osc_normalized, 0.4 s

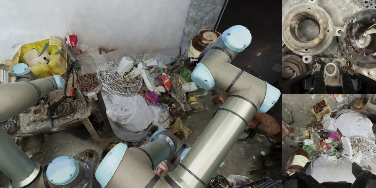R 375 -338 414, 48 2 -88, 0 100 2, 88. L 487 566 34, 6 10 -99, 54 83 12, 29. Camera -161 -45 1002, 56 -3 -83, -6 -100 0

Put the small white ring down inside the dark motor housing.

[0.000, 0.000, 0.000, 0.000, 0.000, 0.000, -1.00, -0.043, 0.262, 0.280, -0.038, 0.035, -0.181, 0.99]
